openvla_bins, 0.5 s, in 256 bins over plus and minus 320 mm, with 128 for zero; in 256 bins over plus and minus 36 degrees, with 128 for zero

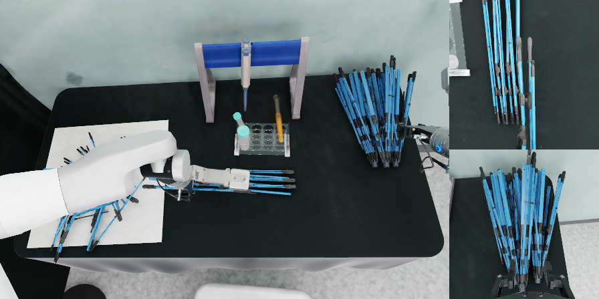R 458 -53 749, 11 -25 96, 99 5 -10, 40. L -88 97 809, 11 27 96, -7 96 -26, 20. Camera 876, -9 -42 -90

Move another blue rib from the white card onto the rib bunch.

128 128 128 128 128 128 144 154 134 136 120 124 122 0
